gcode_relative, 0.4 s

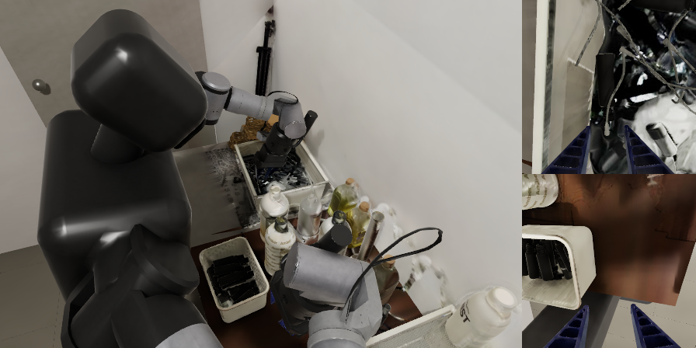R 216 -191 198, -6 30 -95, 0 -95 -30, 39. L 397 323 74, -30 22 -93, 95 -1 -30, 33. Camera 65 -454 906, 28 66 -70, 92 -39 0

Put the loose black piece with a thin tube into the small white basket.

T1 G91 G1 X0.0 Y0.0 Z0.0 A0.0 B0.0 C0.0 S39.9
T2 G91 G1 X-0.6 Y0.4 Z-1.1 A0.0 B0.2 C0.0 S33.2
